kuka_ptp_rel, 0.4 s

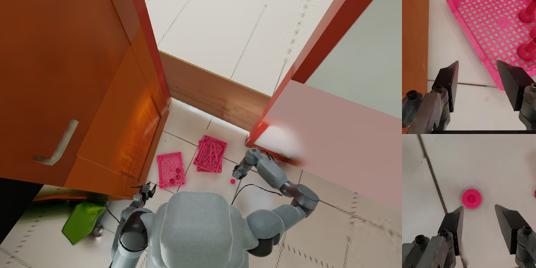R joints -31 41 -37 82 -23 25 -68, 293 -237 89, -28 22 -93, 62 79 0, 36. L joints 115 -69 -44 -100 -12 4 21, 219 333 103, 69 -18 -71, -26 -97 0, 41. Camera 72 -5 1491, 36 2 -93, 5 -100 0

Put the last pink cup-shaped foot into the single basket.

R: PTP_REL {A1 0.37, A2 0.19, A3 -0.90, A4 -0.55, A5 -2.07, A6 2.41, A7 0.22}
R: GRIP(36.7)
L: GRIP(42.1)
